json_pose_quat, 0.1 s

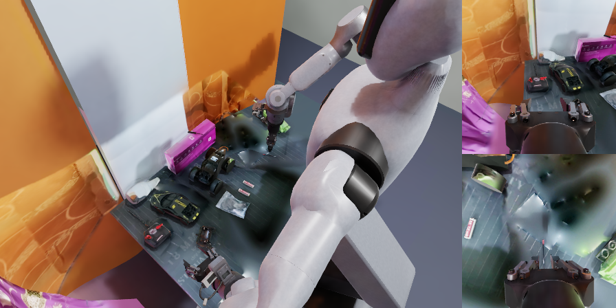R 338 -267 53, 1 0 -100, 33 -94 0, 23. L 304 327 172, 79 -22 -58, -26 -96 0, 59. Camera -11 598 1203, 33 -52 -79, -84 -54 0
{"right": {"position": [0.338, -0.267, 0.053], "rotation": [0.001, -0.986, -0.169, -0.004], "gripper": 0.023}, "left": {"position": [0.304, 0.327, 0.172], "rotation": [0.063, 0.881, -0.117, 0.455], "gripper": 0.059}}

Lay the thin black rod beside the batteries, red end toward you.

{"right": {"position": [0.335, -0.269, 0.028], "rotation": [-0.002, -0.984, -0.178, -0.001], "gripper": 0.014}, "left": {"rotation": [0.062, 0.881, -0.117, 0.455], "gripper": 0.060}}
